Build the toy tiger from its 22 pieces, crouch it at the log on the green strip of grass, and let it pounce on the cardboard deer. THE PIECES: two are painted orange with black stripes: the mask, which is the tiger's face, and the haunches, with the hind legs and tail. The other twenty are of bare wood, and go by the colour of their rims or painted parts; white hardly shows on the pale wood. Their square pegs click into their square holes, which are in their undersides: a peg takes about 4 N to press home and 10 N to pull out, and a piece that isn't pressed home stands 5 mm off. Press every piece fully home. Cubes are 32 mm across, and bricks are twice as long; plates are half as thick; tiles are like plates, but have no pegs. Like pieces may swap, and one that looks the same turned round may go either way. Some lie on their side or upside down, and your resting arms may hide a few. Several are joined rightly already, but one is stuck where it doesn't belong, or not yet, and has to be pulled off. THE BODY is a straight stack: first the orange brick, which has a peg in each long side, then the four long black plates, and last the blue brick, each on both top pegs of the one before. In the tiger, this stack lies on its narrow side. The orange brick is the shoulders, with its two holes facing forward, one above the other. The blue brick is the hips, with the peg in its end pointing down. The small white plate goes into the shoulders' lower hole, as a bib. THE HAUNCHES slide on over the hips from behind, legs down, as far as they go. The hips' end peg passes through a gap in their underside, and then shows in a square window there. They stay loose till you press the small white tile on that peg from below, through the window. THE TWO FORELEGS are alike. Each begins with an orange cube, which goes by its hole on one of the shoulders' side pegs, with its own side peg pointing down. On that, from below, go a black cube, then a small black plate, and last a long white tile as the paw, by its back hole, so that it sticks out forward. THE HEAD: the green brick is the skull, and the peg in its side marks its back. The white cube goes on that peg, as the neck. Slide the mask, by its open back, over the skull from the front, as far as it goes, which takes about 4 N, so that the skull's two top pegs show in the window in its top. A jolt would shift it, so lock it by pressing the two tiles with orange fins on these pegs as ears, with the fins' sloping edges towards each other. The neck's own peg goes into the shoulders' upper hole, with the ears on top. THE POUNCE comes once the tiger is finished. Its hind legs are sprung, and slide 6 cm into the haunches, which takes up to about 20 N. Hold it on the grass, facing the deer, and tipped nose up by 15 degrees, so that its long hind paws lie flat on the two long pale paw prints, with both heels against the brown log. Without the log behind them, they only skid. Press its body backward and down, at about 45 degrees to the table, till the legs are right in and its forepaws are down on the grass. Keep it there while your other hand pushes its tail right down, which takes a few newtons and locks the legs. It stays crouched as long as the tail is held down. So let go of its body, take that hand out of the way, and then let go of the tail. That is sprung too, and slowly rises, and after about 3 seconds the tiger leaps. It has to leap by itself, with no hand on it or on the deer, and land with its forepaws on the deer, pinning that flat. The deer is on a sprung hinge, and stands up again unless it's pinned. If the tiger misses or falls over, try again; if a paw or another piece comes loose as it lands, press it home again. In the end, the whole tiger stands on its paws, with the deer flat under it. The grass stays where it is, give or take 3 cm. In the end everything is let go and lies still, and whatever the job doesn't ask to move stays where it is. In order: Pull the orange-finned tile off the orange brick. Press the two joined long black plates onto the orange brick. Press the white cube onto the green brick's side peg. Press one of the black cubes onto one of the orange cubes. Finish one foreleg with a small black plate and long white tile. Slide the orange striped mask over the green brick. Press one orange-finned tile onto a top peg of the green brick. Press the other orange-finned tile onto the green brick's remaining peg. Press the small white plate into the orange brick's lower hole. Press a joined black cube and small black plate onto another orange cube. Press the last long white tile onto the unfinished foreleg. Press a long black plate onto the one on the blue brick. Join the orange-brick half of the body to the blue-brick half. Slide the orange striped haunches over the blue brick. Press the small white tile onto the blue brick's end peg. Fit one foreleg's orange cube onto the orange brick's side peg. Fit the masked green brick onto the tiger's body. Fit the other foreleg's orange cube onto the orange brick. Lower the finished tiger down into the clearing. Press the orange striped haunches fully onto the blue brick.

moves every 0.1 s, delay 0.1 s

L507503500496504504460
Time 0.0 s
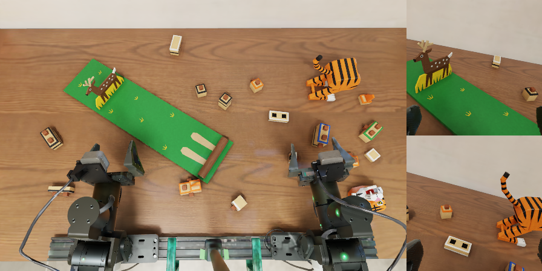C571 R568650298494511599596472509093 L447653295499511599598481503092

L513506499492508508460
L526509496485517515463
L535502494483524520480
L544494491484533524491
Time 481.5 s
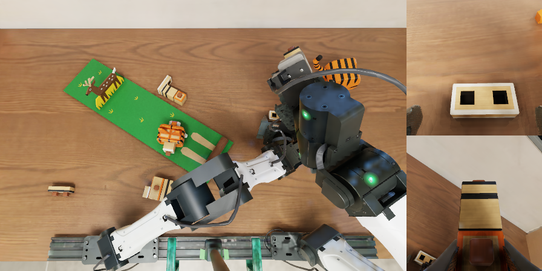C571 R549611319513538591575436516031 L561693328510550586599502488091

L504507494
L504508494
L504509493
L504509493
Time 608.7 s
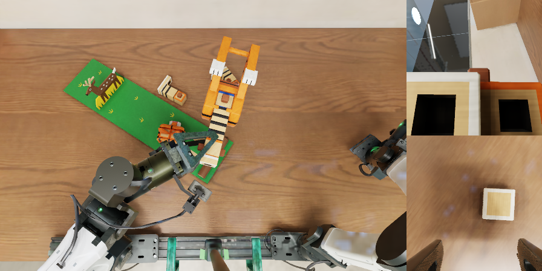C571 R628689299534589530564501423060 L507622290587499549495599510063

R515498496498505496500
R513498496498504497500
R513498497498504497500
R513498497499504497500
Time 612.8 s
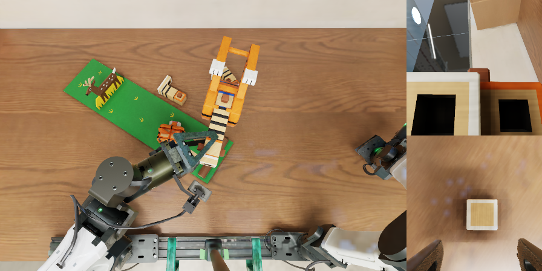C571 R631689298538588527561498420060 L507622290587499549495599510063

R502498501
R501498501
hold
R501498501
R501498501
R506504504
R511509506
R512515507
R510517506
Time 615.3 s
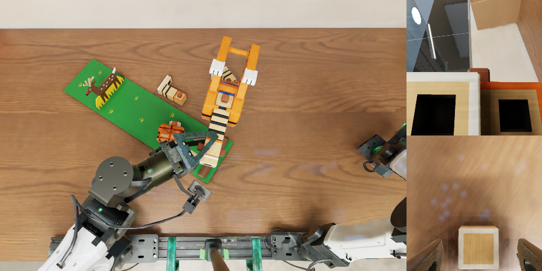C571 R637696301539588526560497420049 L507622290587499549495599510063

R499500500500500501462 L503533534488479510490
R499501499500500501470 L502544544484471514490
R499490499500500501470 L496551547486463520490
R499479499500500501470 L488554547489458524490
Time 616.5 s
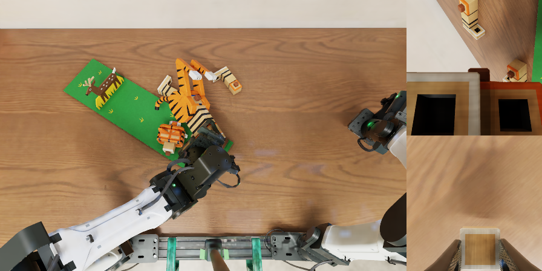C571 R617682323517587547580515442031 L501661310510546588444576466063

R423472539512475516490 L488497501507488510490
R420470535511475516490 L492497500505491507490
R417471528510475517490 L494497499504494505490
R415472523508475517490 L496498499503495504490
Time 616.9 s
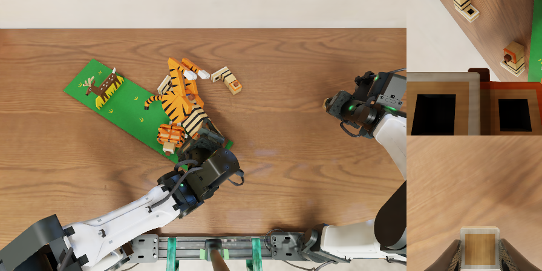C571 R595674336492581558589532468031 L498660310499543590441573465063

R414472515507475517490 L496499499502496504490
R414472510506474518490 L497500499502496504490
R413472502504474518490 L497500499502497503490
R414471498503474518490 L497500499502497503490
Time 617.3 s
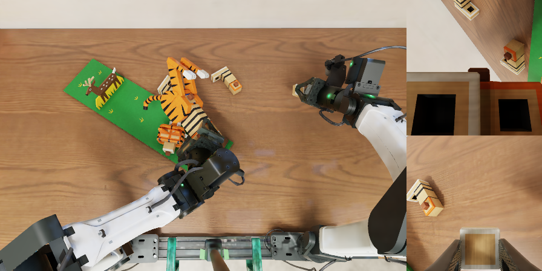C571 R569666343464573559588547496031 L498660310498543590441573465063

R414471491502473518490 L497500498502497503490
R415472486501473518490 L497500499502496503490
R416471479500472518490 L497500499502497503490
R418470474499472518490 L497500499502497503490
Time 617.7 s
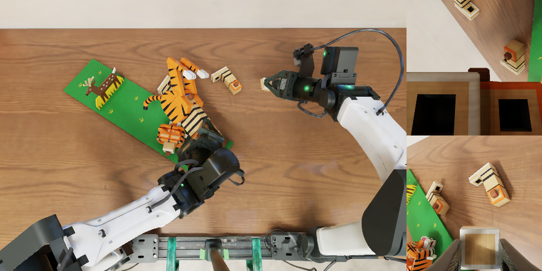C571 R540656342436561546576560525031 L498660310498543590442573465063

R424470469499473517490 L497500498502497504490
R430471467498474516490 L497500498502497504490
R440475467497477514490 L497500499502497504490
R446478468496479513490 L497500499502497504490
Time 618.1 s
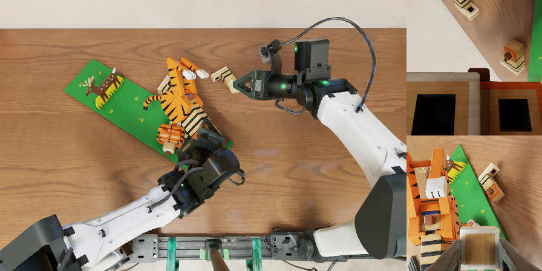C571 R518647334418550527557569544031 L498660310498543590442573465063

R455488476496485510490 L497500499502497504490
R460497484496489507490 L497500499502497504490
R469503491496493504490 L497500499502497504490
R475506495495496502490 L497500499502497503490
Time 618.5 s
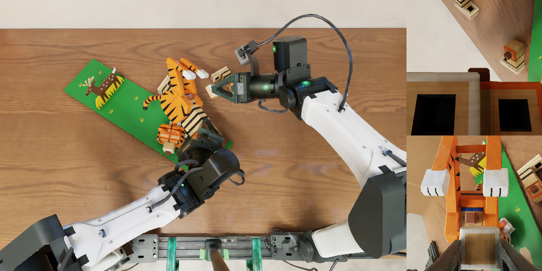C571 R506645330412544517546573550031 L498660310498542591441573465063

R484502496496498502490 L498500499502498502490
R489499496497499502490
R493498496
R493499495
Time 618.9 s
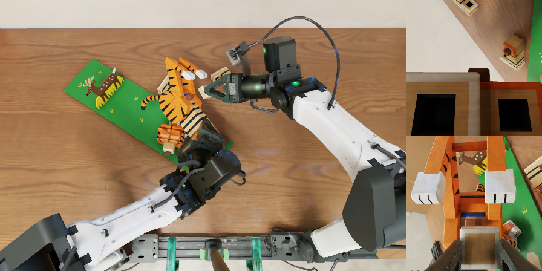C571 R503646330411543515545574550030 L497660310495541591440572465063

R494500494
R494500494
R494500494
R494500494
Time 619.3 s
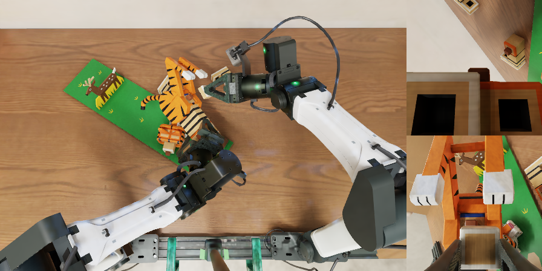C571 R503646331411543515545575549030 L498660310495540591440572465063

R494500494
R495500495
R496500496
R498500497
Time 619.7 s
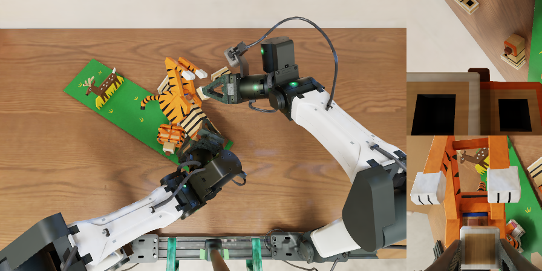C571 R502646330411543514544575549030 L498660310495540591441572465063

R499500498
R499500498
R499500498
R499500498
R499500498
R499500498
R499500498
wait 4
R497501500
R493501502501499500490
R491502503
R490504505
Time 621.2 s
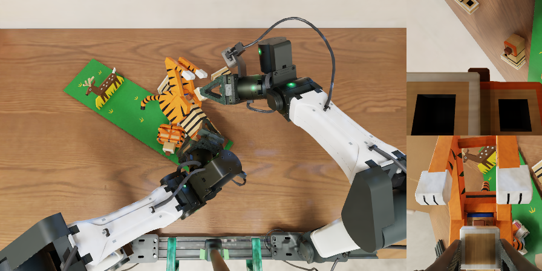C571 R500646329410542513543576549030 L498660310495540591441572465063

R491503506
R492502507
R495502507
R497503506
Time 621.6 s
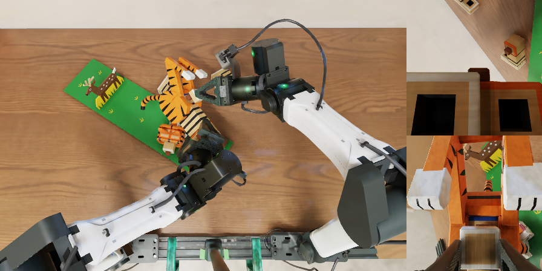C571 R497647328410542511541576550031 L498660310495540591441572465063

R497505504500501499490 L500499500
R497508502 L502498500
R497510501 L503496500
R497511500498500498490 L504494501501501499490
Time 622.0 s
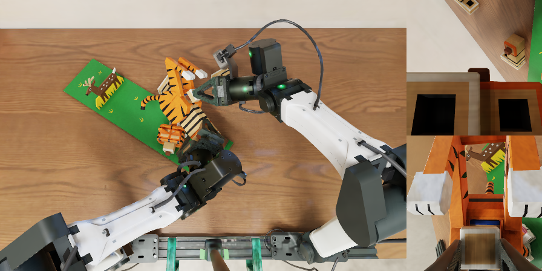C571 R495647329410541511541576551031 L498660310495540591440572465063

R499513500497501497490 L504493502
R500513500497501497490 L503493502
R500512500497501497490 L503493502
R500512500497501497490 L503493502
R500512500497501498490 L503493502
R500512500498501498490 L503493502
R500512500497501498490 L503493502
R500512500497501497490 L503494502
R500513500497501497490 L503494502
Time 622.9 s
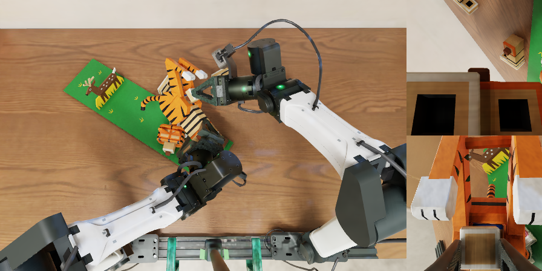C571 R495647329409541511540576551031 L498660310495540591440572465063

R500512500497501498490 L503494501
R500512500497501498490 L503494501
R500513500497501497490 L503494501
R500513500497501497490 L503494502
R500512500497501498490 L503494502
R500512500497501498490 L503495501
R500513500497501497490 L503495501
R500513500497501497490 L503495501
R500512500497501497490 L503495501
R500512500497501498490 L503495501
R501511500500503493490 L499496502501499500490
R503510501503505488490 L496496502501497500490
R501508500506506484490 L496497502
R499502499510506483490 L496496502
R498501499512506481490 L496495503502497499490
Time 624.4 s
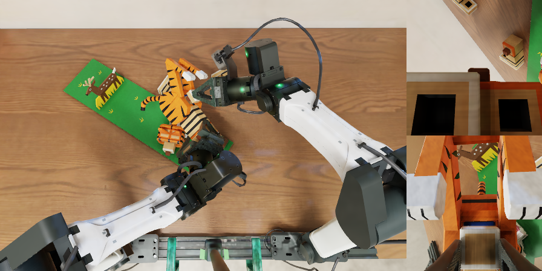C571 R496649329414549515549571550031 L498660310495541591440572465063

R498502499512506481490 L496496503502497500490
R497506495507502486490 L499492503502498499490
R497512491503500491490 L503488504503499498490
R501518495500500493490 L503486504503499497490
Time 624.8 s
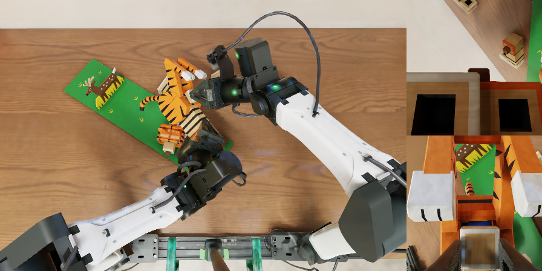C571 R495648329423559523561559553031 L497660310494540591440572465063

R504523499499501492490 L502484504504498497490
R507527502499502492490 L501481504505498497490
R510531504499503490490 L501478505506497496490
R510530511500505490490 L504477503506498496490
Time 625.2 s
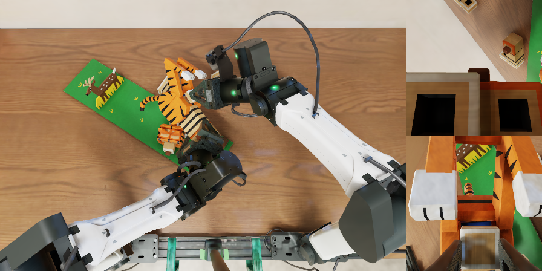C571 R495648329423559524561558554031 L497660310494540591440572465063

R511528517501506490490 L507476502506500496490
R511528518498504491490 L506476502506499495490
R511529517495502492490 L506476502506499496490
R510529514493499493490 L504478501505499497490
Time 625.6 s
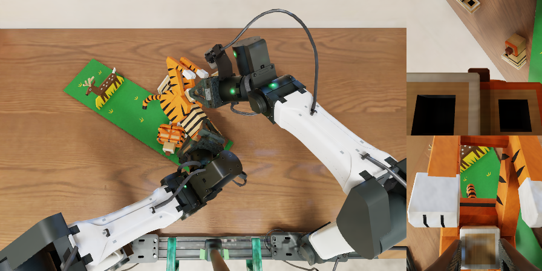C571 R494648330424560522561558554031 L498659310495540592441573465063

R511530514492498494490 L504477501505499496490
R509528511491496495490 L504479502505499497490
R507526508490495496490 L503481502504499497490
R502520500493495498490 L501487503503499498490
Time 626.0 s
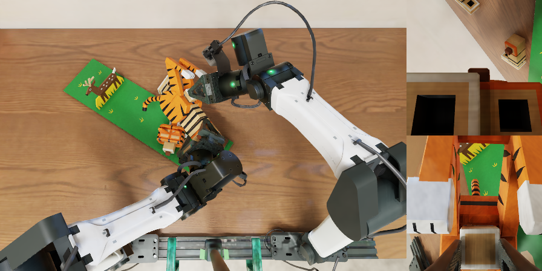C571 R493649330422561512557564552030 L498660310495540592440572465063

R498514492496495500490 L499492503502498499490
R497517490496496498490 L501489504502499498490
R498522490495497497490 L504486504503500498490
R496525488494497497490 L506483504503500497490
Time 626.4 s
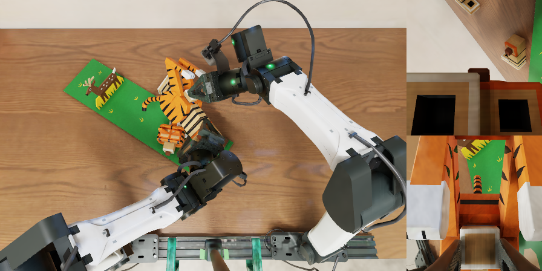C571 R493650330421560507555566552030 L498659310495540592440573466063

R495529485493496497490 L508481504504501497490
R495529485493497496490 L507481504504500497490
R495529486493497496490 L507482504503500497490
R496529486493497496490 L507482504503500497490
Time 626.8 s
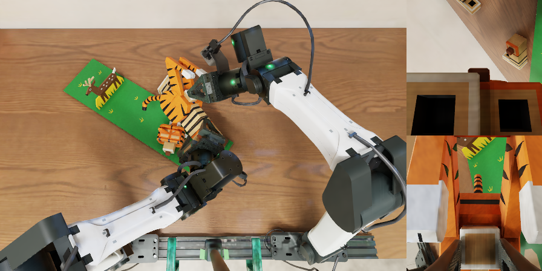C571 R493650330420560507554566552031 L498659310495539592440572466063

R496529486493497496490 L507482504503500496490
R496529486493497496490 L507481504503500496490
R496529486493497496490 L507482504503500496490
R496529486493497496490 L507481504504500496490
R496529486493497496490 L507481504504500496490
R497527487493497496490 L506483504503500497490
R497526489494497496490 L505484504503500497490
R502515497498500498490 L497495502501498499490
R506505505501502499490 L489506500499496501490
R508502507502502499490 L487508500498495502490
R509499509502503499490 L486511499498495502490
R508500507502502499490 L487510499498495502490
R507500507502502499490 L488510498498495502490
R507500507502502499490 L488510498498496502490
R508500507502502499490 L488510499498495502490
R508500507502502499490 L488510499498495502490
R507500507502502498490 L488510498498496502490
R507500507502502499490 L488510499498496502490
R507499508503502499490 L488510498498496502490
R507500507502502499490 L488510498498496502490
R507500507502502498490 L488510498498496502490
R507500507502502499490 L488510498498496502490
R507500508503502499490 L488510498498496502490
R507500507502502499490 L489510498498496502490
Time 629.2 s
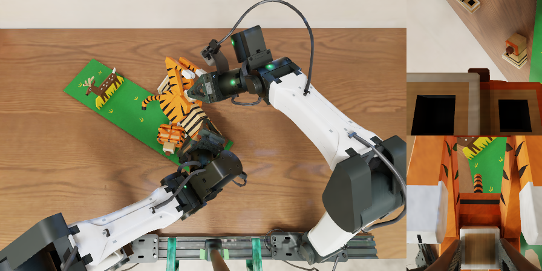C571 R493650330420560507554566552030 L498659310495539592440572466063

R508500508502502498490 L490509499498496501490
R509500509502503498490 L492508499498497501490
R509499509503503498490 L492508499499497501490
R509498509503503498490 L492507499499497501490
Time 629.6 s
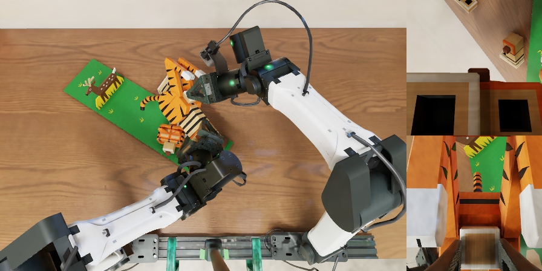C571 R492650329420559506553566553030 L497660310494540591441572464063

R509498510503503498490 L492507499499497502490
R509498510503503498490 L492507499499497502490
R510498510503504498490 L492507499499497502490
R510498510502504498490 L492507499499497502490
R510498510502504498490 L492507500499497502490
R510498510502504498490 L492507499499497502490
R510498510502504498490 L492506500499497502490
R510498510502504499530 L492506500499497502490
R509498510502504499530 L493506500499497502490
R509498509502503499523 L493505500
